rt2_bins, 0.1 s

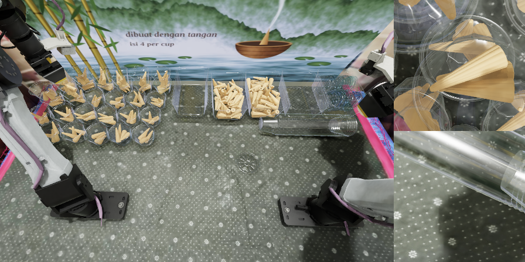R 211 -395 193, 23 11 -97, 44 -90 0, 19. L 381 496 143, 3 2 -100, -67 -74 -4, 77. Camera -81 4 552, 52 3 -85, 3 -100 -2

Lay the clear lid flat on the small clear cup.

0 128 128 128 128 128 128 201 123 117 129 127 129 125 45
